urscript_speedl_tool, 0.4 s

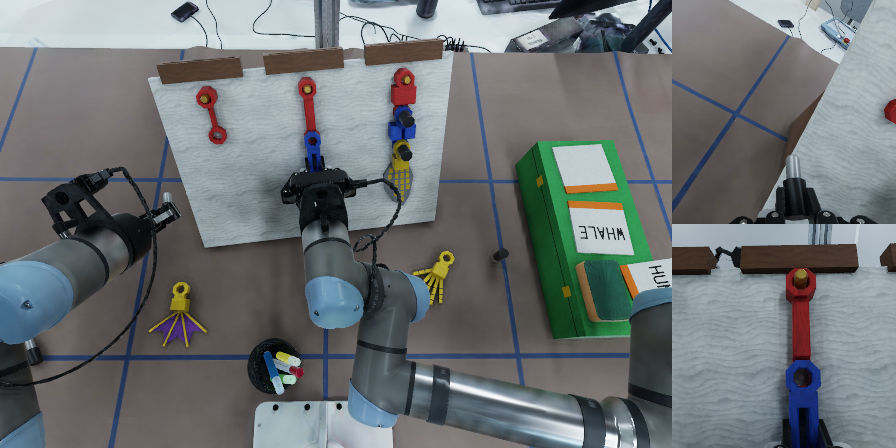R -31 625 350, -12 38 92, 99 1 13, 24. L -290 611 243, 7 78 63, 87 -35 34, 21. Camera 797, 1 94 35, 100 -2 0

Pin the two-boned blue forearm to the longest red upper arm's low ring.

speedl(in_tool([0.000, 0.000, 0.000, 0.00, 0.00, 0.00]), a=5) # right
rq_move(232) # right
speedl(in_tool([-0.010, 0.260, -0.002, -0.32, -0.49, -0.56]), a=5) # left
rq_move(240) # left
